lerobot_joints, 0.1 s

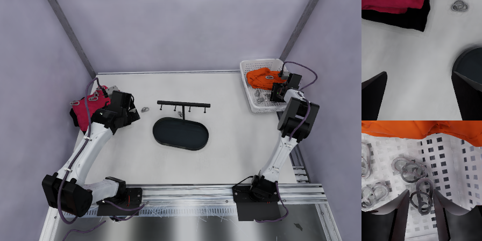R joints -25 129 94 -14 -11 -14, 518 -513 33, 67 -10 -73, -13 -99 1, 29. L joints -17 68 64 -50 -26 -34, 289 275 205, 64 26 -72, 42 -91 5, 84. Camera -177 13 955, 52 1 -86, -1 -100 -2
{"right_j1.pos": -24.5, "right_j2.pos": 129.0, "right_j3.pos": 94.0, "right_j4.pos": -14.1, "right_j5.pos": -10.8, "right_j6.pos": -13.6, "right_grip.pos": 35, "left_j1.pos": -17.1, "left_j2.pos": 67.8, "left_j3.pos": 64.5, "left_j4.pos": -50.4, "left_j5.pos": -26.5, "left_j6.pos": -33.9, "left_grip.pos": 100}

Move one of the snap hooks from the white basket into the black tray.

{"right_j1.pos": -24.6, "right_j2.pos": 123.6, "right_j3.pos": 93.7, "right_j4.pos": -13.8, "right_j5.pos": -11.0, "right_j6.pos": -13.5, "right_grip.pos": 0, "left_j1.pos": -17.1, "left_j2.pos": 67.8, "left_j3.pos": 64.5, "left_j4.pos": -50.4, "left_j5.pos": -26.5, "left_j6.pos": -33.9, "left_grip.pos": 100}
